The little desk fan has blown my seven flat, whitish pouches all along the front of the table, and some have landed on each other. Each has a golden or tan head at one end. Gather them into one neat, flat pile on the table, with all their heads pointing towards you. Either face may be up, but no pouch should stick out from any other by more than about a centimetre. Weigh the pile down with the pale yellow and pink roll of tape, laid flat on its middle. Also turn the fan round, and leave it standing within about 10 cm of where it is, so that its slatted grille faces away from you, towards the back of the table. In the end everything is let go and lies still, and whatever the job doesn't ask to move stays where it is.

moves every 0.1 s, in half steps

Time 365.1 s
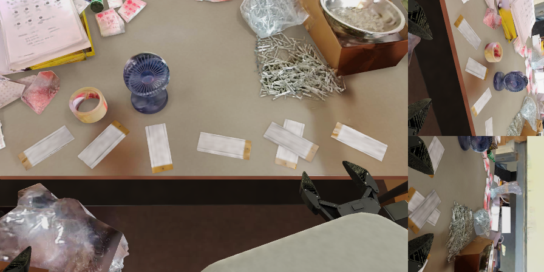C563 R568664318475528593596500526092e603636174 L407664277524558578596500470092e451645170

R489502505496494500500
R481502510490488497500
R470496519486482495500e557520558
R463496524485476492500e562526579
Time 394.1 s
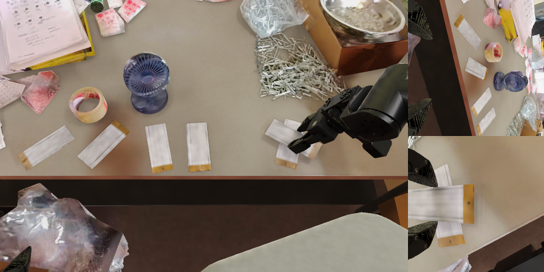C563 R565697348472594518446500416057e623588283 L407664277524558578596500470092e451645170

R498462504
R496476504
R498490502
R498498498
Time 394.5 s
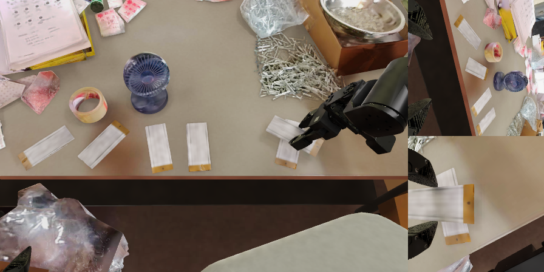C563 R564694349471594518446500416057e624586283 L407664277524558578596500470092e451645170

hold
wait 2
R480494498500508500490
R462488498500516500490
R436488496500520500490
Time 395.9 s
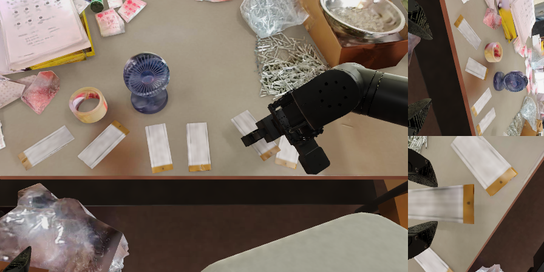C563 R535690347481594529416500446057e608593291 L407664277524558578596500470092e451645170

R442506492500520500490
R436506496500526500490
R439506492498520500490
R440506492498522500490
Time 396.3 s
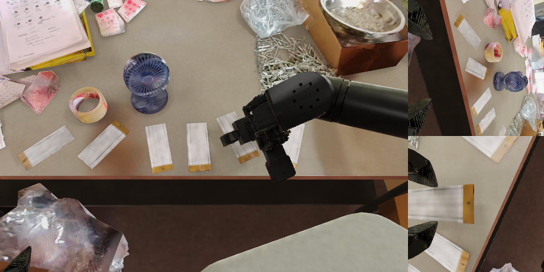C563 R523691346487594532408500461057e600598293 L407664277524558578596500470092e451645170

R436504496500528500490
R441506490500520500490
R442510492498520500490
R436514496498526500490
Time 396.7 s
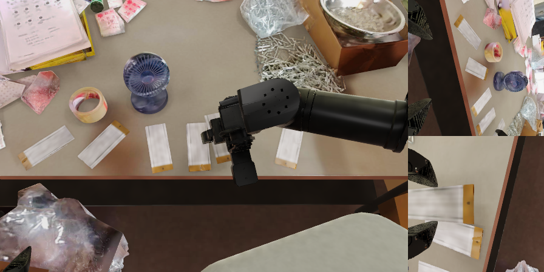C563 R511692346493594534402500479057e589602294 L407664277524558578596500470092e451645170

R446512493500518502490
R455514491500514500490
R456516496500520498490
R453522491498510500490
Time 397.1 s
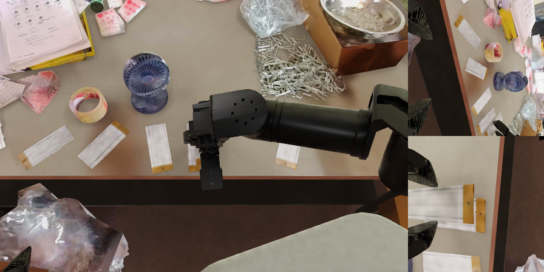C563 R501694345497594534400500490057e579606294 L407664277524558578596500470092e451645170

R469526493
R486526499
R490528497
R496524500
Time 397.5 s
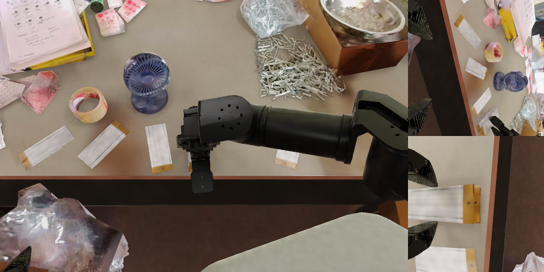C563 R497699345497594534400500491057e574608293 L407664277524558578596500470092e451645170

R500520500
R500514500500500500504
R500512498
R500508498500500500514
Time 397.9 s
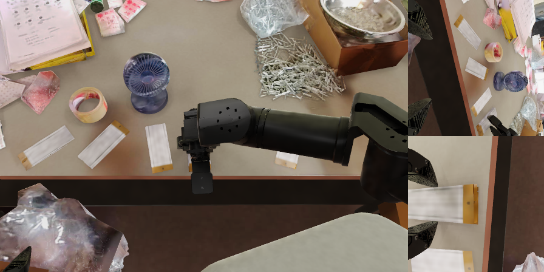C563 R497701345497594534400500491058e573609293 L407664277524558578596500470092e451645170

R500506498500500500508
R500502500500500498518
R500502500500500498513e500512496
R500490498500500500510e504508496
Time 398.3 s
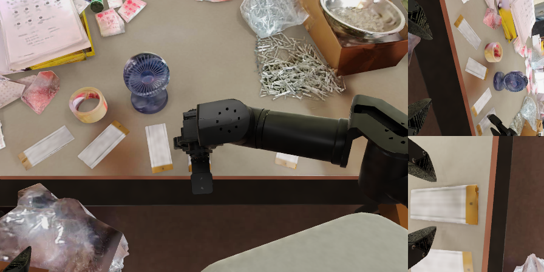C563 R497701344497594534400500491075e573610293 L407664277524558578596500470092e451645170

R498480498
R502462502
R502448502
R500466504
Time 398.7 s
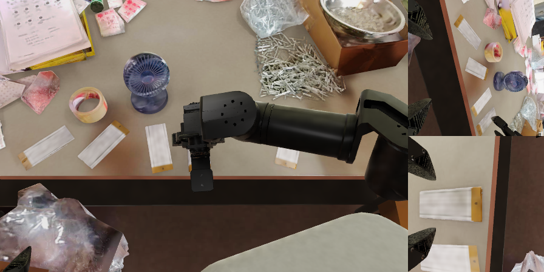C563 R497694344497594533400500491077e575608293 L407664277524558578596500470092e451645170

R500488504
hold
hold
R516500506502502498500e510500501
R559500518502510498500e542496502
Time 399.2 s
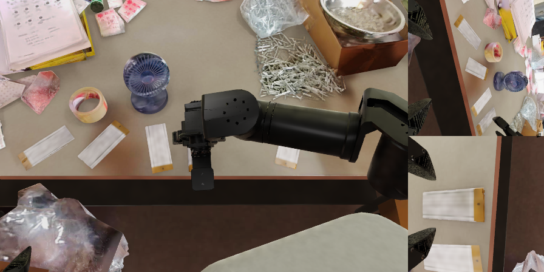C563 R499693345497594534400499493077e579607293 L407664277524558578596500470092e451645170

R614502529502518496500e582490500
R658502532502524496500e615482493
R681498520502528498500e633476481
R689494503500530498500e640472468
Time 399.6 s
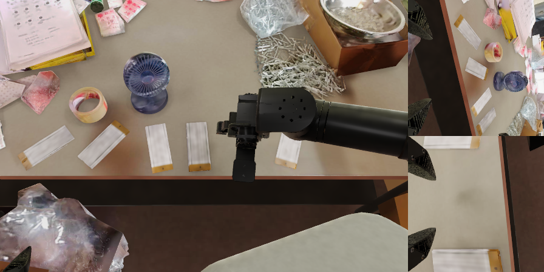C563 R532693350505594535401501512077e601604291 L407664277524558578596500470092e451645170

R678492486500530500500e631470457
R653492473500528500500e611472451
R618492468498522500500e585478454
R569494477498512502500e551486469
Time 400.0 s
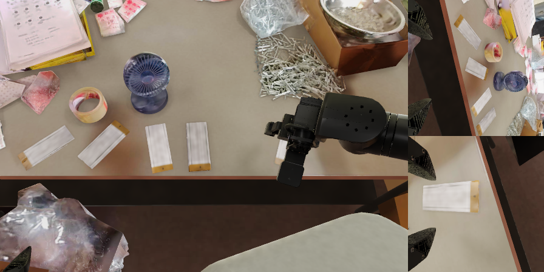C563 R561692345510594533405500530077e622599282 L407664277524558578596500470092e451645170

R525496490e519494488
R504498498
hold
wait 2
R503510508
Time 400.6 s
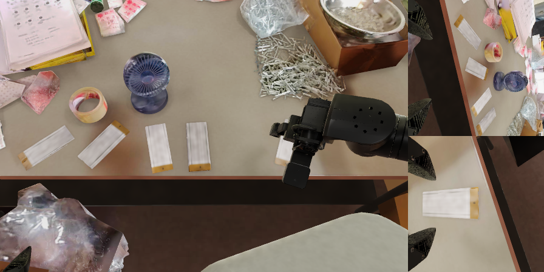C563 R563692345510594532405499531077e624598281 L407664277524558578596500470092e451645170

R507522515
R507534515
R505540511
R503540506
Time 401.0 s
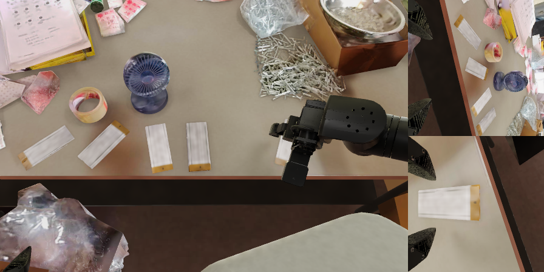C563 R564698347510594533405499531077e622600282 L407664277524558578596500470092e451645170

R504538502
R500530500
R500522498
R500512500
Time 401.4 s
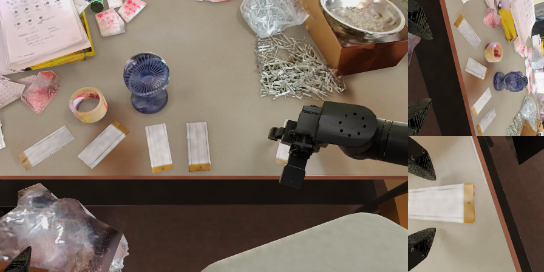C563 R564703347510594532405499531077e620603282 L407664277524558578596500470092e451645170

R500510500
R500504500500498498484
R500502500500498498484
R500500502500500500477
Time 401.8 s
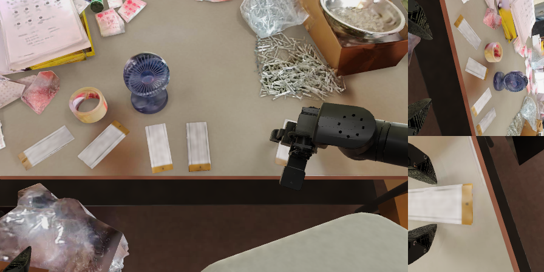C563 R564704347510594532405500531063e620603282 L407664277524558578596500470092e451645170

R500500502500500500484
R500500500500500500481
R500500498500500500484
R500500498500500500485
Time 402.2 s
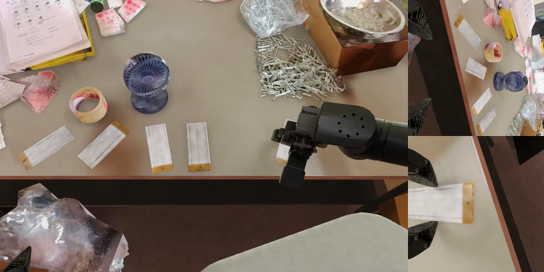C563 R564704348510594533405500531057e620603282 L407664277524558578596500470092e451645170

R500498498500500500485
R500488500
R500478500
R500468502
R500462502
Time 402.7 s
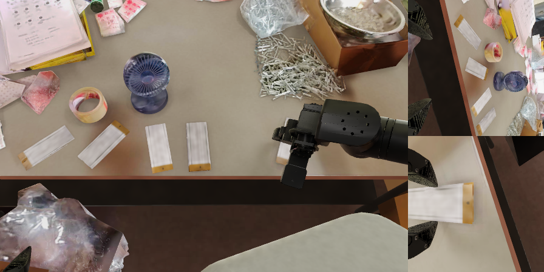C563 R564700347511594532405500531057e621601282 L407664277524558578596500470092e451645170

R500460504
R498462504
R500476504
R500490502
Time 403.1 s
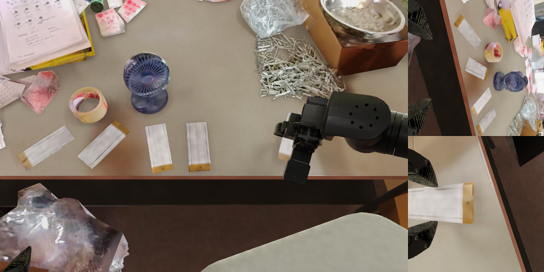C563 R564695347510594533405500531057e622599282 L407664277524558578596500470092e451645170

hold
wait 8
R480494500500496500490
R458486498500492500490
R434486497500488500490
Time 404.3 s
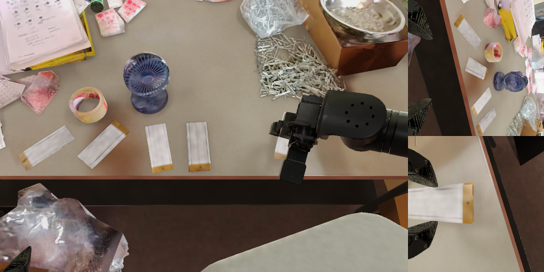C563 R559693347510594533404500528057e620599283 L407664277524558578596500470092e451645170

R426488497500486500490
R438492498500488500490
R442496500500490500490
R434498499500488500490
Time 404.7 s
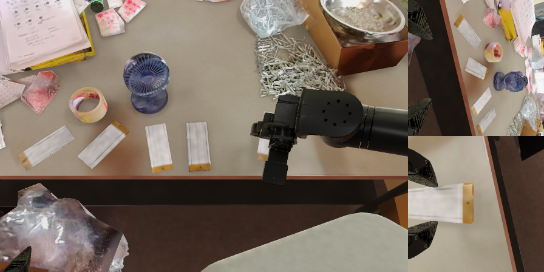C563 R545691346507594533402500519057e612599288 L407664277524558578596500470092e451645170

R428498497500486500490
R430498497500488500490
R428500497500488500490
R430500497500488500490
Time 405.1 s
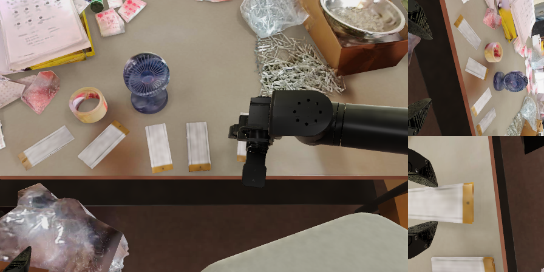C563 R531691345503594534401500510057e603600292 L407664277524558578596500470092e451645170

R430500497500488500490
R428500499500488500490
R428500499500486500490
R430504499502486500490
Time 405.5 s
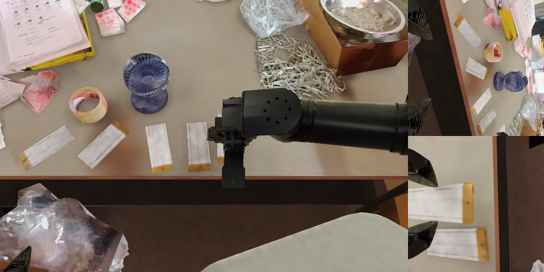C563 R516691345500594534400500501057e592600295 L407664277524558578596500470092e451645170

R428508499502488500490
R440510496500490500490
R444514494500490500490
R444518496500490500490
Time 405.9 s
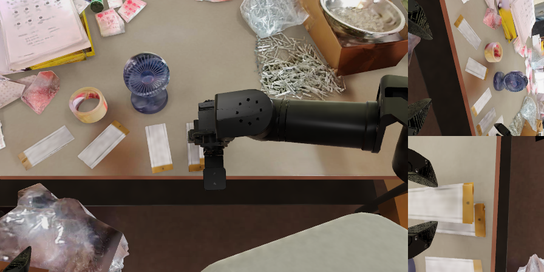C563 R503692344497594534400500493057e581601295 L407664277524558578596500470092e451645170

R454522495500494500490
R472524499
R484528498
R488528497
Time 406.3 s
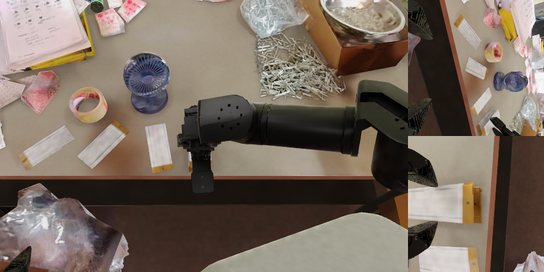C563 R498697344497594534400499492057e574604295 L407664277524558578596500470092e451645170

R494524497
R498520498e493522493
R500516500500498498504e495522493
R498514498
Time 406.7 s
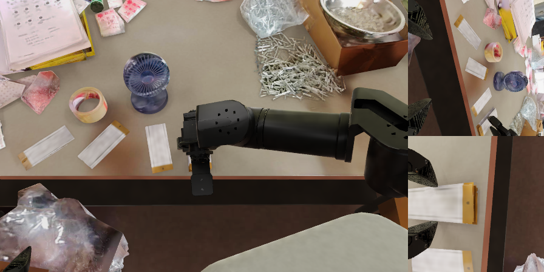C563 R498700344497594535400500491057e573607294 L407664277524558578596500470092e451645170

R498506500498500500514
R496504498500500500508
R496500498500500502518
R496500496500500500513
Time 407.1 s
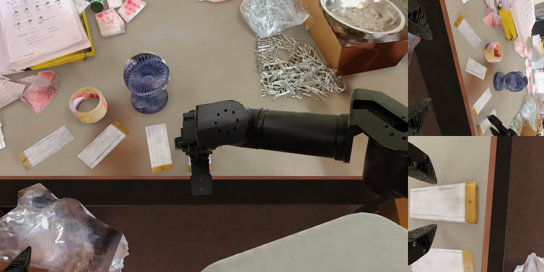C563 R497700344497594534400500492070e573607294 L407664277524558578596500470092e451645170

R500490498500500500510
R498480498
R498464500
R500454502
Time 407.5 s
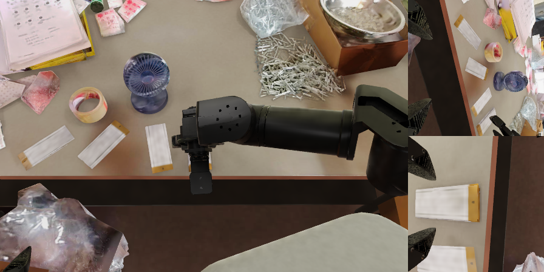C563 R497696344497594534400500492077e574605294 L407664277524558578596500470092e451645170

R500470502
R500490502e504506498
Re500510496
hold
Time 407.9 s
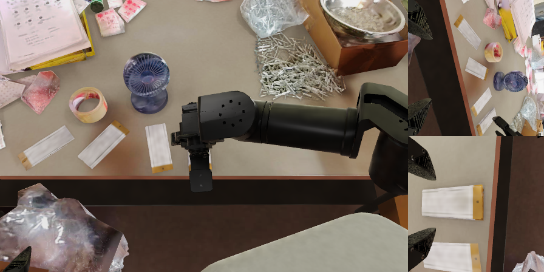C563 R497693344497594534400500491077e576605294 L407664277524558578596500470092e451645170

hold
hold
R512498505e508498501
R543494516e532494503
R581486530e566486503
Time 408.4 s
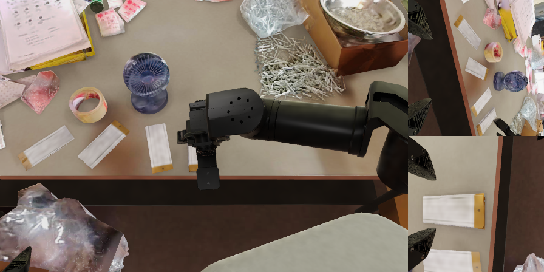C563 R503692346497594534400500491077e581604294 L407664277524558578596500470092e451645170

R617476540e593478499
R641466538e611470491
R656458532e623466480
R659454520e624464466
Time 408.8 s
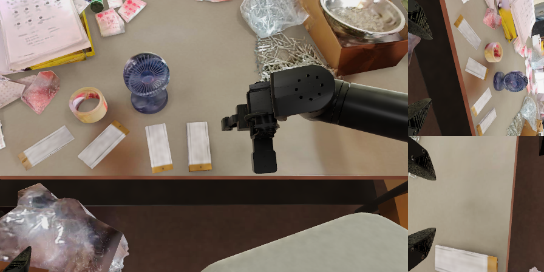C563 R534686352497594534400500491077e604598291 L407664277524558578596500470092e451645170

R652450507e617466455
R637452496e603468450
R614456489e585472450
R584466486e562478458
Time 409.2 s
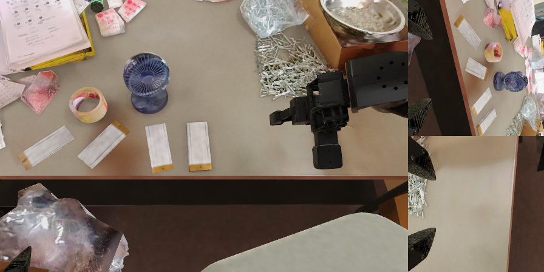C563 R561678351497594534400500492077e624592282 L407664277524558578596500470092e451645170

R549478491e537488474
R517488496e513496489
R500496500
R496498500
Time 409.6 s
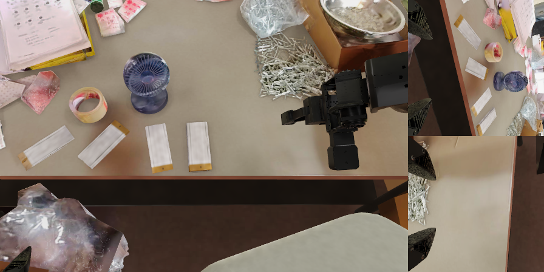C563 R565676350497594534400500492077e628591279 L407664277524558578596500470092e450645171

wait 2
L502504504e500502504
L504514517498502498500e496510518
L513528533494504495500e490520537
L521538552493504493500e486528555
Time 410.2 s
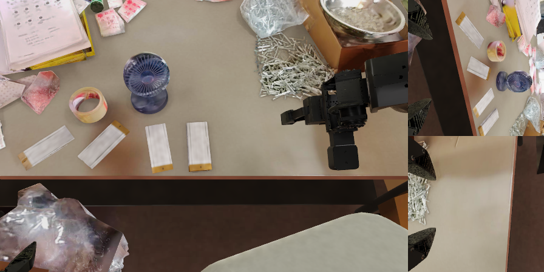C563 R565676350497594534400500492077e628591279 L408668281525561575595498470092e449648176

L529540569491506491500e483532571
L538540582491510493500e479532584
L543534593490512497500e480530595
L547528597488512499500e480524600
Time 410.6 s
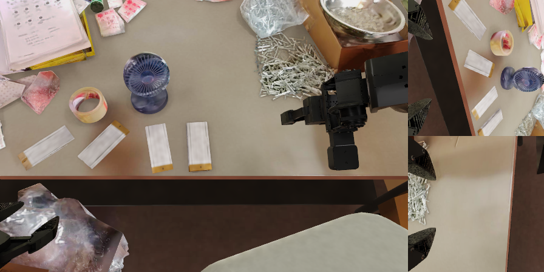C563 R565676350497594534400500492077e628591279 L414677296531566568594492466092e446654192

L546516599488512501500e477518604
L543506597487510505500e479510604
L537494592489508509500e482502599
L532484584491508513500e483496591
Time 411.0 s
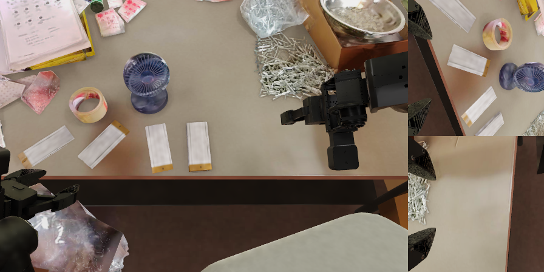C563 R565676350497594534400500492077e628591279 L420678314530574560592494462092e442656212

L525480571493506513500e484492577
L520478558495504512500e488490563
L514480544497502510500e491490547
L509486527499502506500e495494528
